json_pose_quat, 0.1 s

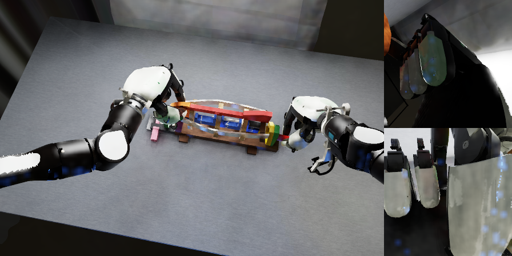R 464 -173 47, -13 66 -74, -97 5 22, 14, tips 39 92 67, 42 56 74, 24 77 -1, 40 74 -13, 55 71 -26. L 477 85 125, 18 -76 -62, 98 16 10, 11, tips 21 -89 80, 23 -55 84, 15 -74 14, 32 -73 3, 49 -72 -7. Camera 152 16 750, 40 6 -92, 14 -99 0
{"right": {"position": [0.464, -0.173, 0.047], "rotation": [0.179, -0.613, 0.703, 0.313], "gripper": 0.014, "thumb": [0.039, 0.092, 0.067], "index": [0.042, 0.056, 0.074], "middle": [0.024, 0.077, -0.001], "ring": [0.040, 0.074, -0.013], "little": [0.055, 0.071, -0.026]}, "left": {"position": [0.477, 0.085, 0.125], "rotation": [0.358, 0.600, 0.671, -0.248], "gripper": 0.011, "thumb": [0.021, -0.089, 0.080], "index": [0.023, -0.055, 0.084], "middle": [0.015, -0.074, 0.014], "ring": [0.032, -0.073, 0.003], "little": [0.049, -0.072, -0.007]}}

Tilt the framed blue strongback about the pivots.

{"right": {"position": [0.464, -0.184, 0.047], "rotation": [0.178, -0.613, 0.705, 0.310], "gripper": 0.000}, "left": {"gripper": 0.000}}
